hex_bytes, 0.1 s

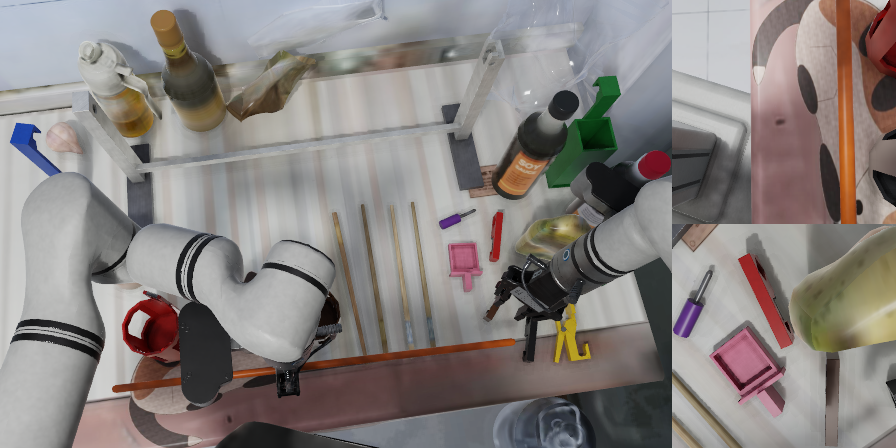R 242 810 151, -24 97 -10, 82 15 -55, 27. L -65 785 65, -9 99 -10, -13 9 99, 9. Camera 892, 0 95 31, 100 0 0

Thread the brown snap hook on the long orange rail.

80080080080080080096D8818277007DD7CF7F0FFF
